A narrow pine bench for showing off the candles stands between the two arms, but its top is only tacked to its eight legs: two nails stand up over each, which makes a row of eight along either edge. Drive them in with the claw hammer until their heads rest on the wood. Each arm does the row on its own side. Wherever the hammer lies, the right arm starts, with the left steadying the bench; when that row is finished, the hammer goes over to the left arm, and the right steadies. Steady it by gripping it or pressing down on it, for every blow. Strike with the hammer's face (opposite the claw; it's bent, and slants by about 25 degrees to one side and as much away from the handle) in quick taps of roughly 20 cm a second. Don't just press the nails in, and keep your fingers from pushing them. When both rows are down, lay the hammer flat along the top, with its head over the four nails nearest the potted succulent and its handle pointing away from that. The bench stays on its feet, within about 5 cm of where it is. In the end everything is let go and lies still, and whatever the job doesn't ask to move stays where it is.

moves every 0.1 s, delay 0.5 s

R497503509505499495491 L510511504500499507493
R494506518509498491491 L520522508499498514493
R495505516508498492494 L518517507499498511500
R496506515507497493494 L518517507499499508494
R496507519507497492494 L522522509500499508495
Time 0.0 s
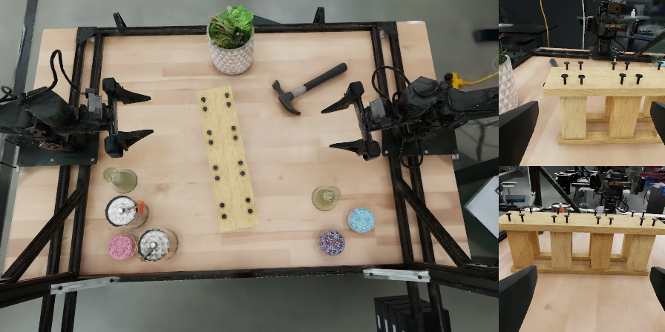C576 R543662310403515483482496598080 L441660320598512515516499401080

R496508521508497492500 L526522511499499508500
R497504513506498495500 L518515506499499505500
R498507516505498494494 L519514506
R498509522506496492494 L525518507
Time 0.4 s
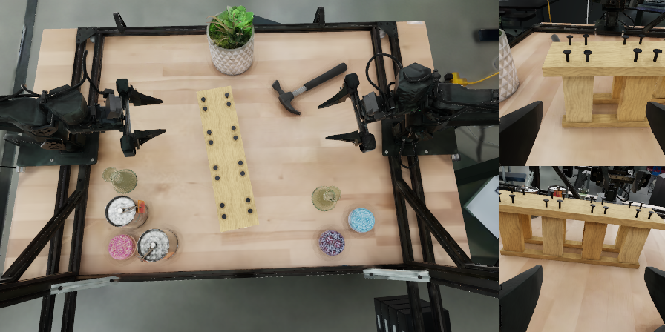C576 R541664316405526483479489597071 L446668322595527518518500402072

R498511527508496491500 L530519509
R498507518506497494500 L521512506
R500509522504497494494 L509505502
R500511529505496493494 L502501500
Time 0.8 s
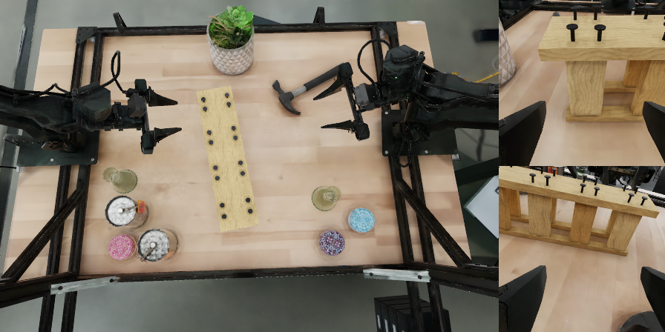C576 R539666323408536483475482595066 L454677326591537519520501402069

R500512534506495493500 L502499500
R502514533505495493494 L502499500
R504515533503495493494 L502498500
R504514530502495494500
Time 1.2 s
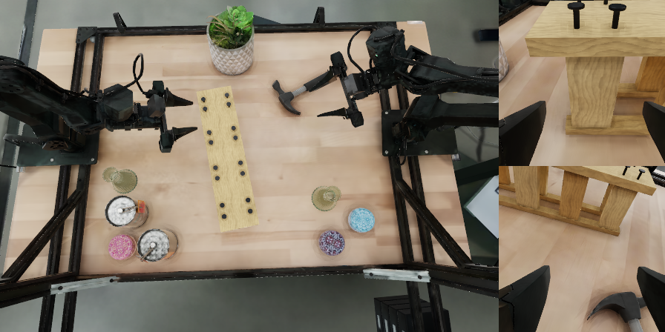C576 R539671332414547482468478592061 L462683329591537519520501402069

R502509519501497496500
R502508515500498497500
R503509514499498497500
R503510514499497497500
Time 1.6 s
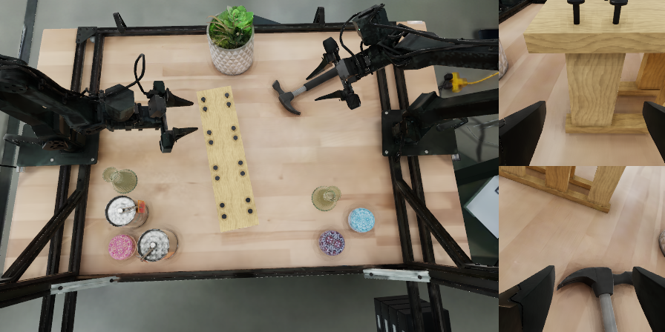C576 R539676345420557480460475588053 L462683329591537519520501402069

R502508511499498497500
R502506509
R502505507500498499500
R502504505
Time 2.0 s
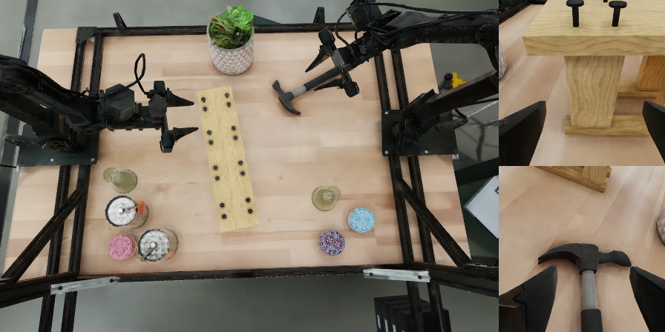C576 R540680353424561477455477586051 L462683329591537519520501402069

R501503504500499499500
R501503504499500498500
R501503504
R501503504500499499500
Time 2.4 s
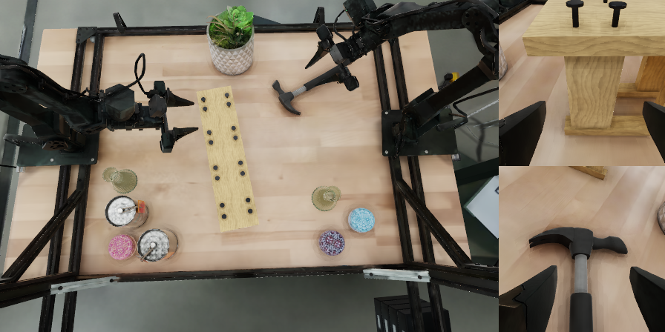C576 R541683357427563474452479585051 L462683329591537519520501402069

R501503503
R500502502
hold
hold
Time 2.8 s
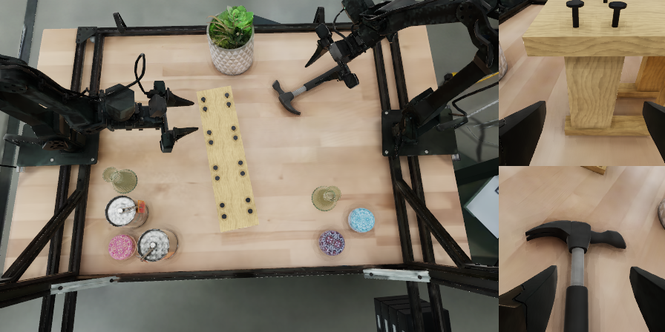C576 R541684359428564473450480585051 L462683329591537519520501402069

hold
hold
R501513499499500500492 L507503501
R501523498499501499492 L512505502
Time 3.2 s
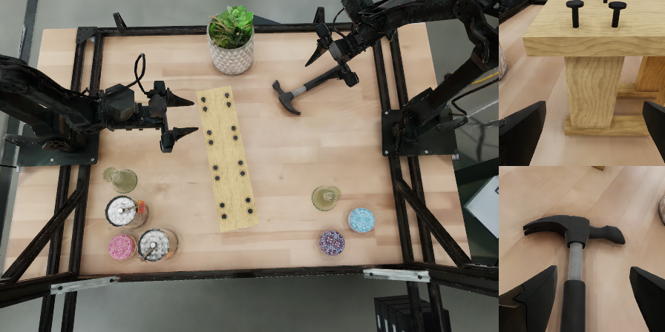C576 R541685360428564472450480584051 L462683329591537519520501402069

R500525497500501499495 L513504502
R500517499 L509504502
R500514500500500500493 L508504501
R500512499500500500493 L508504501
R500511499500500500495 L508503501
R500509499 L506503502
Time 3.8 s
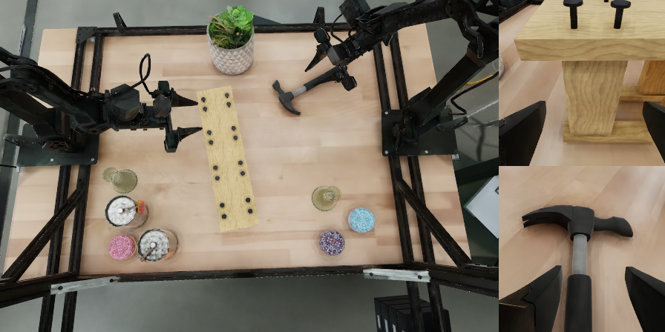C576 R542691360429564472450481584044 L465684329591537519520501402069

R501508500 L505501501
R501506500 L504502501
R500505500 L504502501
R500506499 L504501500
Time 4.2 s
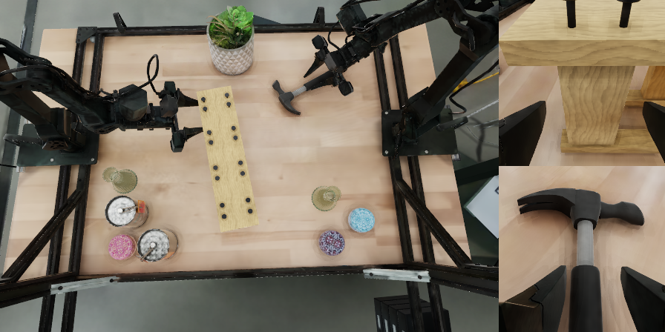C576 R542696360429565473450481585038 L469685330591537519520501402069

R500506500 L504501501
R500505500 L502502500
R500502499500500500464 L501501501500500501460
R500501499500500500464 L500500500500500501460
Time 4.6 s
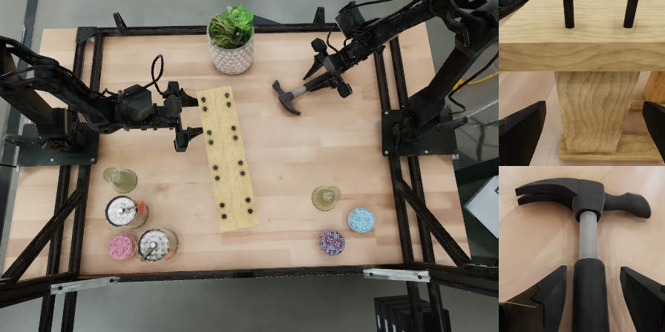C576 R542699360429565473451481585037 L471686330591537519520501402069

R501500500500500500477 L501500500500500500472
R500500500500500500477 L500500501500500500485
R500500500500500500477 L500500500500500500485
L500499500500500500485
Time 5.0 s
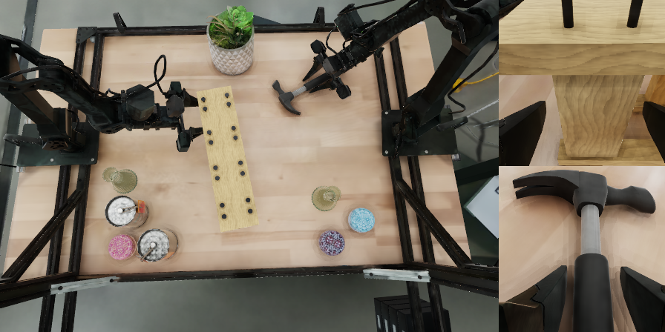C576 R542701360429565473451481585031 L472687331591537519520501402063

hold
hold
hold
hold
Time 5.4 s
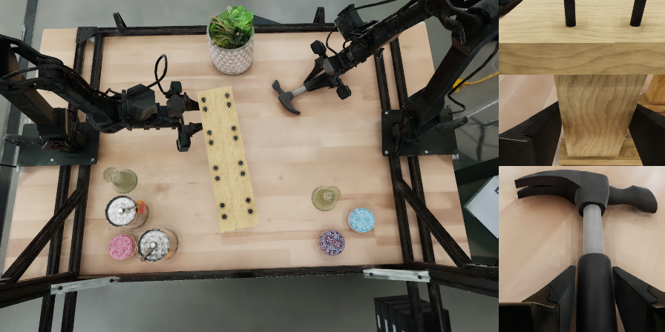C576 R542701360429565473451481585025 L472687331591538519520501402044

R500487500499501500490
R500475499497502500490
R497474496492506500490
R494478493487510499490
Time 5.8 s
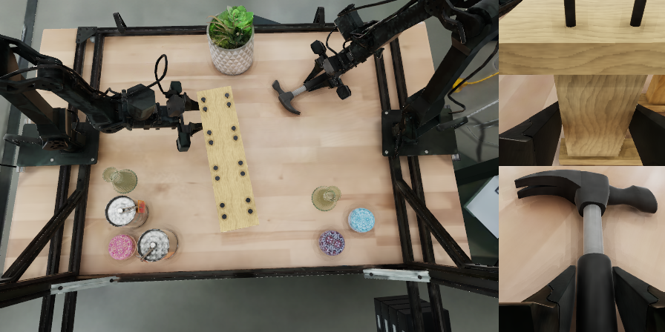C576 R542701360429565473451481585025 L472687331591538519520501402044

R491480490485512498490
R491480487484512498490
R491480484484511498490
R490479483484511499490
R489479482484511498490
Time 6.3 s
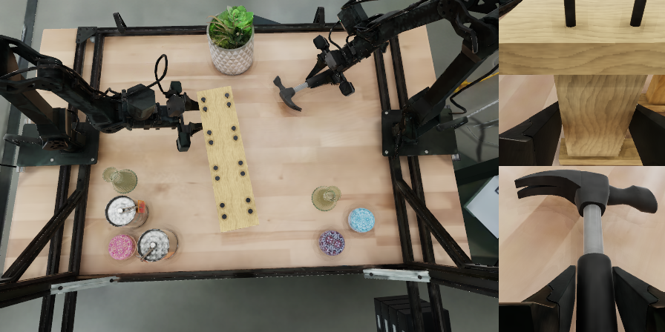C576 R541693358428564472457491590025 L472687331591538519520501402044

R489479481484511498490
R489479480484511498490
R489479479484511498490
R489479479483510498490
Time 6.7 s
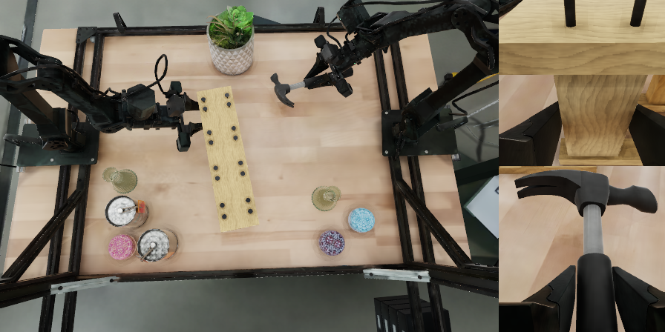C576 R538686353426561471471510595025 L472687331591538519520501402044

R489479478483510498490
R489479476483510498490
R489480476484510498490
R489479476483510499490
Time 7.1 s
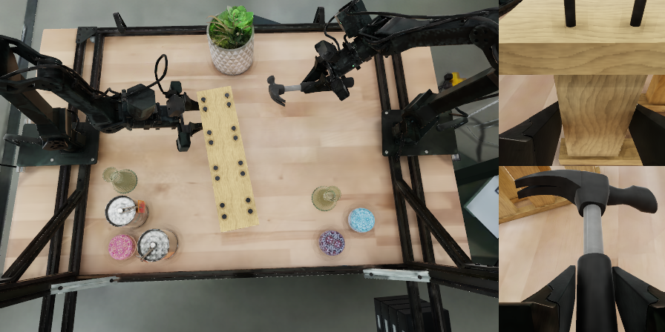C576 R534678345424558470487532594025 L472687331591538519520501402044

R489478475483509499490
R489479474483509499490
R489479473483509499490
R489479472483509499490
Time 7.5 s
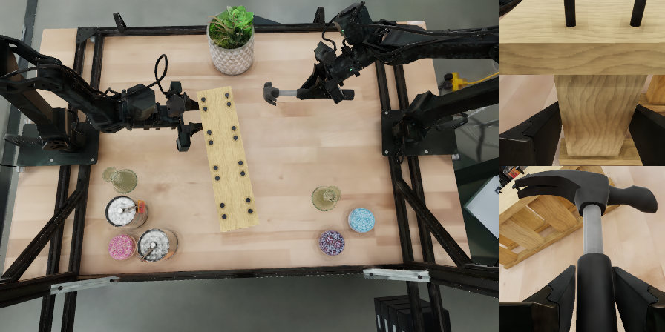C576 R530671336422554468503553585025 L472687331591538519520501402044

R489478472483509499490
R489479472482509500490
R489479471482509500490
R489480470483509501490
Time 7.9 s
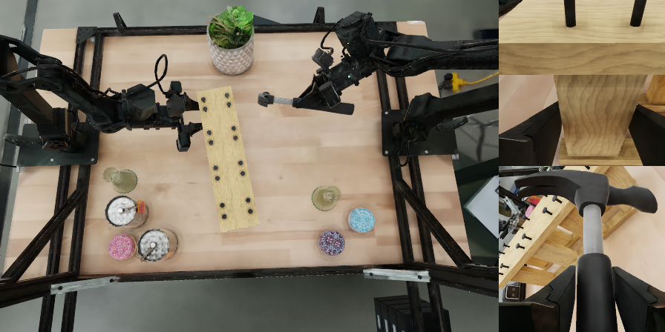C576 R525662324420549467517572567025 L472687331591538519520501402044

R489479469483509501490
R490479469483509501490
R489478469482510502490
R493487481489506502490
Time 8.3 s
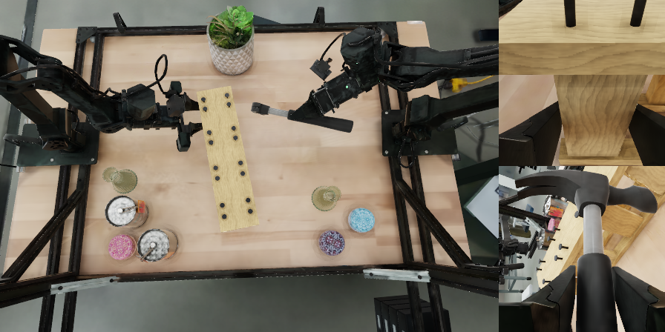C576 R522656314417545467526584548025 L472687331591538519520501402044

R494486481490506502490
R492483475487508502490
R494486480489506502490
R494485480489506502490
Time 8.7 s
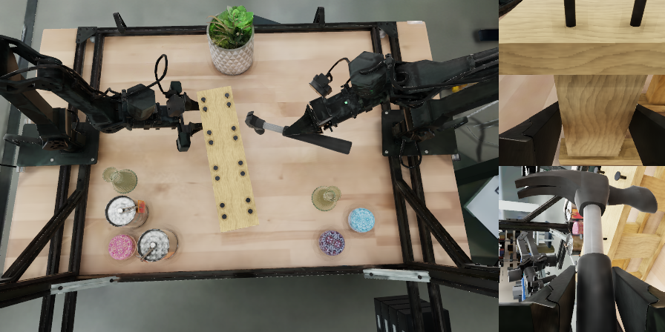C576 R518650302413538468532592524025 L472687331591538519520501402044

R492485474487508502490
R494487479490506502490
R494487480489508503490
R494485475488509503490
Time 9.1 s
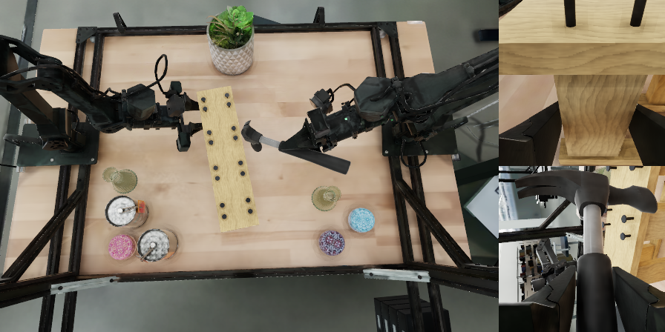C576 R515645292410533472533594506025 L472687331591538519520501402044

R496488479490507502490
R495488484491506502490
R495491483491507502490
R497489481490507502490
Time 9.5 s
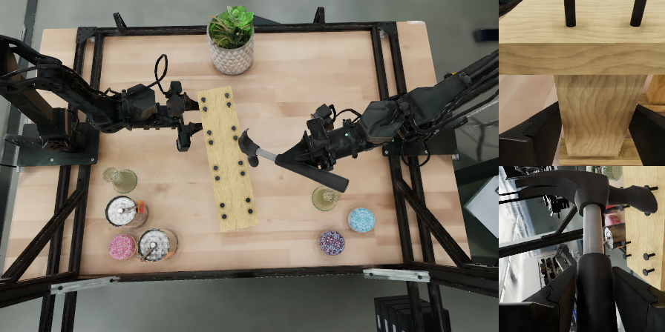C576 R513642284407529476531595491025 L472687331591538519520501402044

R498490487493505502490
R498492490494504502490
R498494491494504502490
R498494491495504502490
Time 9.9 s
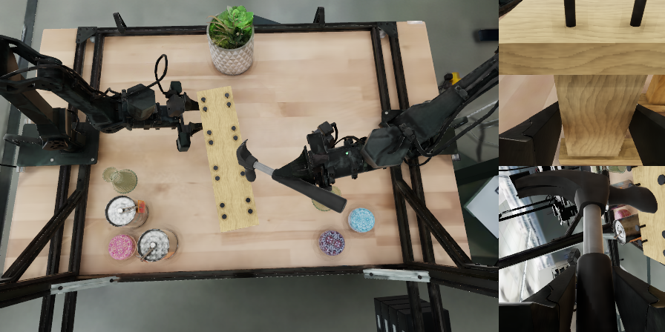C576 R511639276405525483528593477025 L472687331591538519520501402044

R499493493496504502490
R499494495496503501490
R499494495496503501490
R499495495496502501490
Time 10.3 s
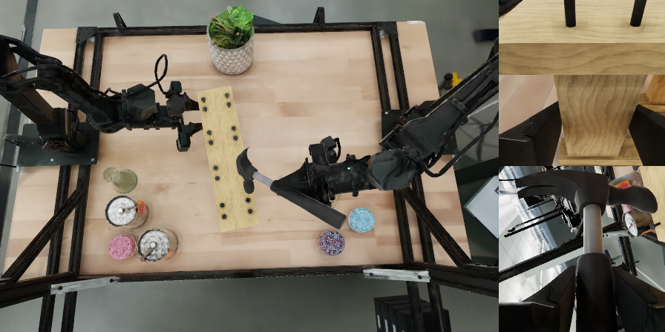C576 R510637270403522488525591467025 L472687331591538519520501402044

R499494495497502502490
R499495496497502502490
R499495498498502501490
R499495499
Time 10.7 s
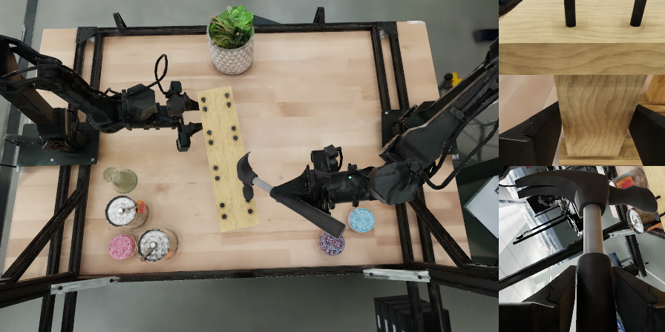C576 R510636268402520492522589461025 L472687331591538519520501402044

R500496500
R500496500
R500497500
R500496500
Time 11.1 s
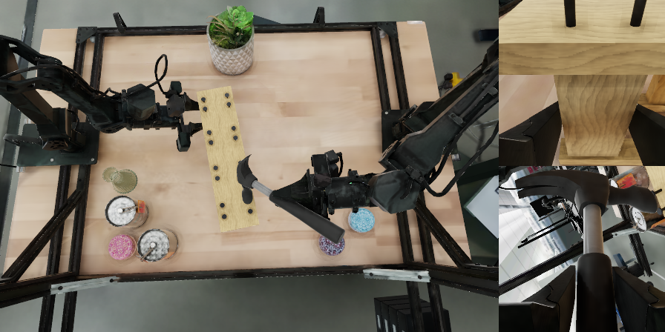C576 R509636266402519494520589458025 L472687331591538519520501402044

R500496500
R500497500
hold
hold
R506509493499499501490
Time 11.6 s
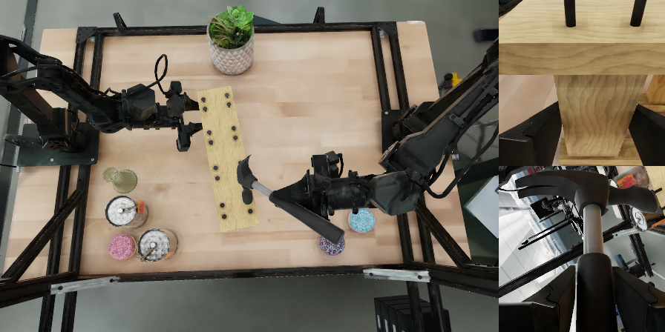C576 R509635266402519494520588457025 L472687331591538519520501402044

R512518485499498502490
R507529485
R498535490
R494534495
R501502501
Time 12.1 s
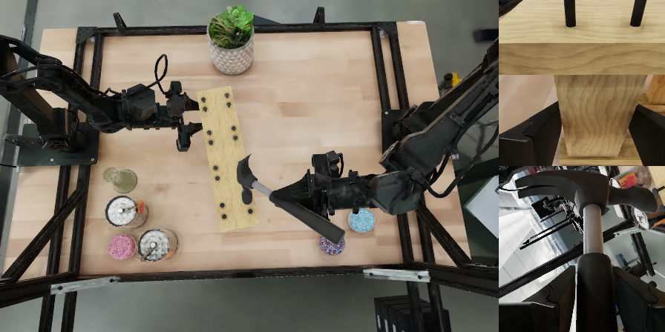C576 R510635265402519494519588457025 L472687331591538519520501402044

R506473507
R502491502
R497520496
R496534494
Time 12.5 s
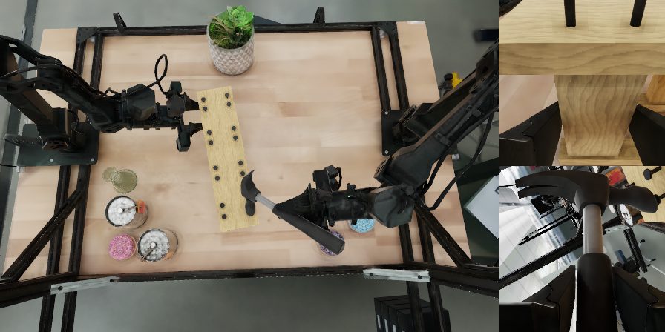C576 R511645261402516493518588456025 L472687331591538519520501402044

R501503501
R506472507
R502491503
R497519496
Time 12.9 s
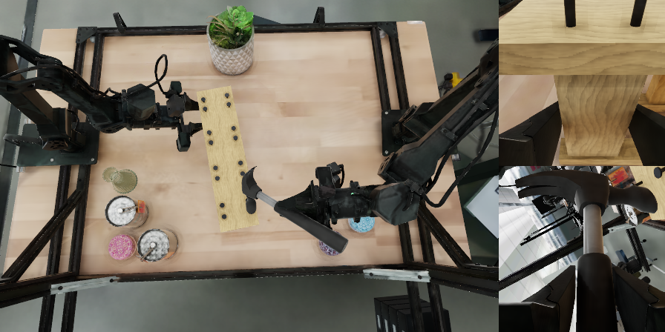C576 R512643261402517493518588457025 L472687331591538519520501402044

R496534494
R500500501
R505468507
R503468519
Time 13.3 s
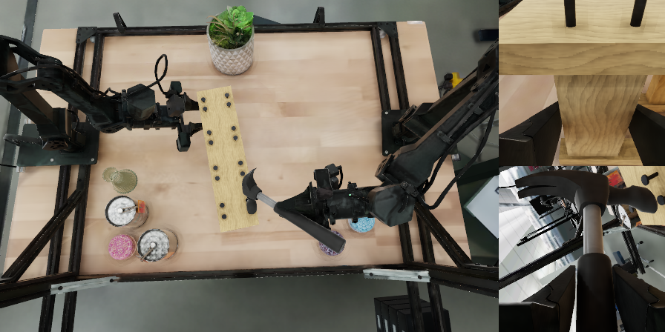C576 R512644262402517493519588457025 L472687331591538519520501402044

R498479529
R495508518
R495529499
R496534492
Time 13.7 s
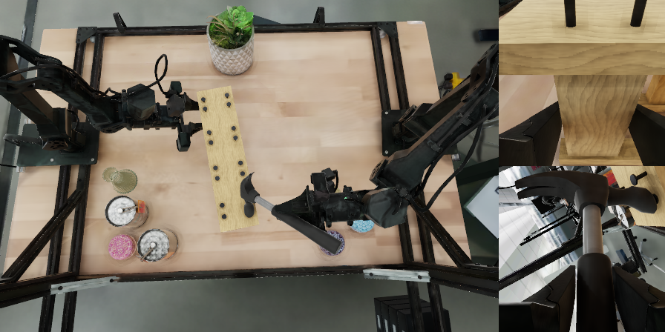C576 R512647261402517492518588457025 L472687331591538519520501402044

R501502501
R506472508
R502491503
R497519495
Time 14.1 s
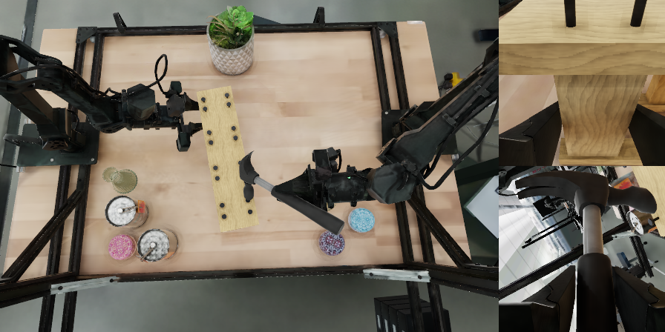C576 R511644268402517493519588456025 L472687331591538519520501402044

R496534493
R501502500
R505473508
R502491503
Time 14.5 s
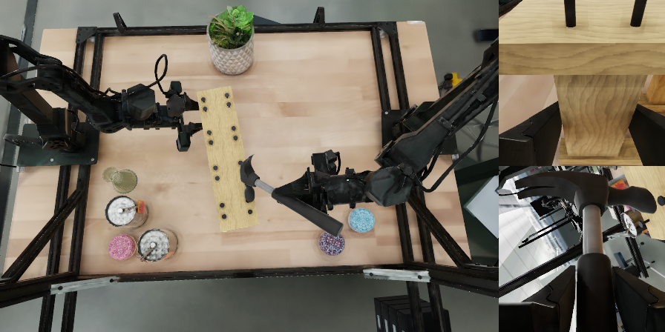C576 R511642269402517493519588457025 L472687331591538519520501402044

R497519496
R496534493
R501500500
R506468506
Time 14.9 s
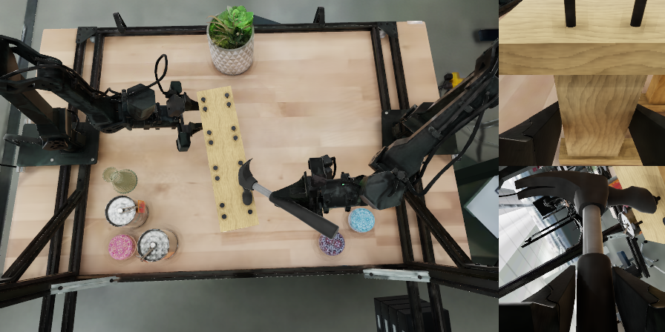C576 R511646268402517493518588456025 L472687331591538519520501402044

R504461506
R502467502
R500483501
R500495500
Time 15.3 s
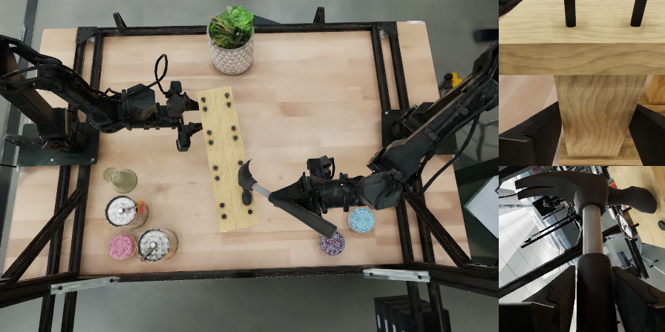C576 R510649267402516493517588455025 L472687331591538519520501402044

hold
hold
hold
hold
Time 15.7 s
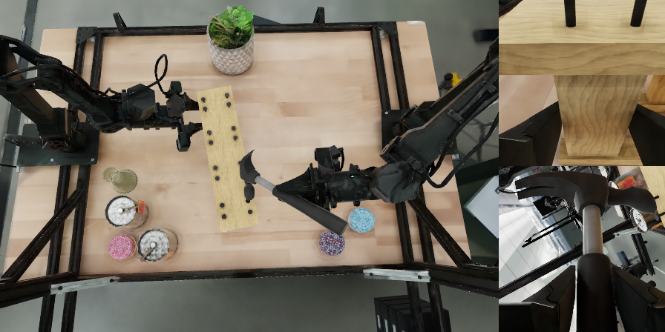C576 R511636269402517493518588456025 L472687331591538519520501402044

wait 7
R502511488
R503520478
R503518480
R500521489
R496529493
R496533493
R500499500
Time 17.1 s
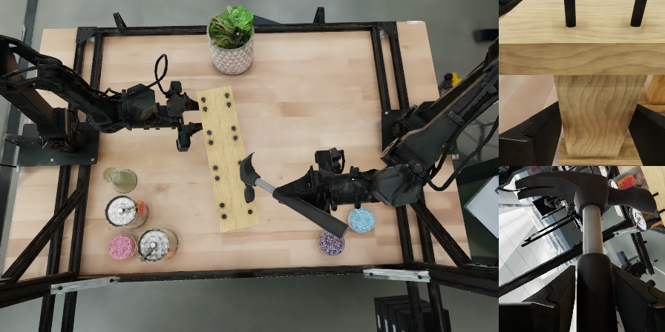C576 R512639266402517492519588457025 L472687331591538519520501402044

R505466507
R502469521500499500490
R497484531499497501490
R494497537500496500490
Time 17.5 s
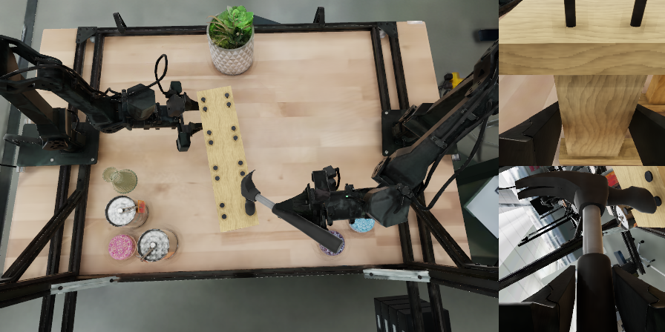C576 R511649261402516493518588456025 L472687331591538519520501402044

R496498524500497500490
R496498524500497500490
R496497529500496500490
R496498525500497500490
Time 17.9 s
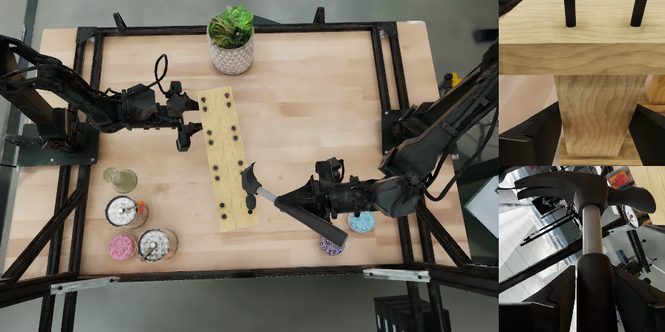C576 R512641266402517492519588456025 L472687331591538519520501402044

R498498517500497500490
R498497515
R496512507
R496528497
